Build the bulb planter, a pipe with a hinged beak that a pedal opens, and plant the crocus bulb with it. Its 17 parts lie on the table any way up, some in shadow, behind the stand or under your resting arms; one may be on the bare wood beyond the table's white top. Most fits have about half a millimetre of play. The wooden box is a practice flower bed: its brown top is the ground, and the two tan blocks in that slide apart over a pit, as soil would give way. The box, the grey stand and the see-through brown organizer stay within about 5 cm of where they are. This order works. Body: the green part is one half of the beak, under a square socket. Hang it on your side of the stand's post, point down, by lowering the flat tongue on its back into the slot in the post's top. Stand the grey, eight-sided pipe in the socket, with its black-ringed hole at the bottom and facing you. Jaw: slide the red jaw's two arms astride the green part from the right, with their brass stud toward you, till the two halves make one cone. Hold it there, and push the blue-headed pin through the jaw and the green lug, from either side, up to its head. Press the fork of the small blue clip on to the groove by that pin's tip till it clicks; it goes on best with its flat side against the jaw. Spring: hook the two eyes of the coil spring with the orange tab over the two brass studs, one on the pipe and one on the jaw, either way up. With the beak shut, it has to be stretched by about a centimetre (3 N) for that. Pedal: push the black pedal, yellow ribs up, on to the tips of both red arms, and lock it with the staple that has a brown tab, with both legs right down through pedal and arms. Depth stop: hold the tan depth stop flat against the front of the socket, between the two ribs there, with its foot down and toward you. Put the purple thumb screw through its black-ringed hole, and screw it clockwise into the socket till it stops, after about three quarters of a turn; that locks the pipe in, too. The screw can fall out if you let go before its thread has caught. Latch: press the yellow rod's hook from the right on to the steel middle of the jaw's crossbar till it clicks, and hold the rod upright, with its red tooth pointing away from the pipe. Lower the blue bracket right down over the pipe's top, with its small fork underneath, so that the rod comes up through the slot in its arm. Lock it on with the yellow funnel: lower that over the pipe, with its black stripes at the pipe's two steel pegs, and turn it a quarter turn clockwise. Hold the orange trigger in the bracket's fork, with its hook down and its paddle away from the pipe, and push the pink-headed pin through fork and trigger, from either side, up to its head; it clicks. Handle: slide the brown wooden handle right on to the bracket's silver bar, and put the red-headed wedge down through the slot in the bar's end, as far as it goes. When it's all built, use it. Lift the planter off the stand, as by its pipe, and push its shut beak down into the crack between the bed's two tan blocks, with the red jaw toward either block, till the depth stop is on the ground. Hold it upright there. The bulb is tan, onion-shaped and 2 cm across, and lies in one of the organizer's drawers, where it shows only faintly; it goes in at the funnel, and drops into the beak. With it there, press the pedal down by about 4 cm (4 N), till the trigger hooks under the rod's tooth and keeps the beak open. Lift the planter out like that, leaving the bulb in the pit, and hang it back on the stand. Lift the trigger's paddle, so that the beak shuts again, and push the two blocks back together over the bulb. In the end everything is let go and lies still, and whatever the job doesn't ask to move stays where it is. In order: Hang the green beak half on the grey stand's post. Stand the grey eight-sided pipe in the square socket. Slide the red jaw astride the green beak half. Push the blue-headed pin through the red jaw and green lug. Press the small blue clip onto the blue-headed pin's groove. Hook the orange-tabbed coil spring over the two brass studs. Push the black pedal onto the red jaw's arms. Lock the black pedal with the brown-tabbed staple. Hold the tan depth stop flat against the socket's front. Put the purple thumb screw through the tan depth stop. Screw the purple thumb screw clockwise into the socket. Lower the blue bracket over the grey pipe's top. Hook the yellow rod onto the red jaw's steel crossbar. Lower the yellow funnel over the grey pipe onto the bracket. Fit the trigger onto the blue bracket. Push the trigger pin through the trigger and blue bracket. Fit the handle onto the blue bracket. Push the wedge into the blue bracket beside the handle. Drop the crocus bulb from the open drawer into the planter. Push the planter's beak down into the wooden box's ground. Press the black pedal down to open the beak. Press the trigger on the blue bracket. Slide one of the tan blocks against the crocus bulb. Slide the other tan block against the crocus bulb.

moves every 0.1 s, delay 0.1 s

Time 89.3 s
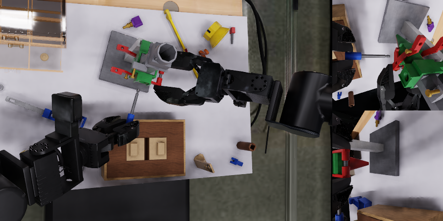C572 R556683278431570519475501403050e657582234 L540681248569563535571432481015e429591203

L506500501498500499490
L505500504
L505499506499499499490
L505499506
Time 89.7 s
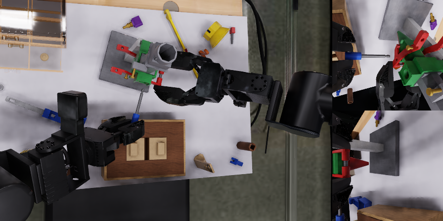C572 R556683278431570519475501403050e657582234 L543680249570563534570431483015e431591206

L505499506
L506499506500499499490
L504499503
hold
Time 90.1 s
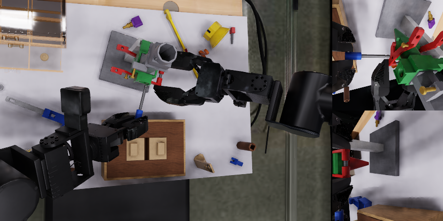C572 R556683278431570519475501403050e657582234 L544680251570562534570430484015e432590209

hold
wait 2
L502500502
L503500504500501500490
L501500504
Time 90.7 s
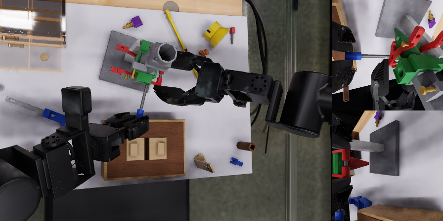C572 R556683278431570519475501403050e657582234 L545680252571562534569430484015e432590209

L500501502
hold
hold
hold
L499500501
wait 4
L500500502
L501500504
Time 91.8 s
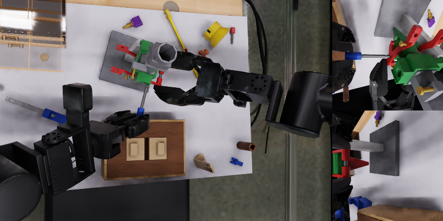C572 R556683278431570519475501403050e657582234 L545680252571562534569430484015e433590211

L502500505
L502500504501500500490
L501500502
hold
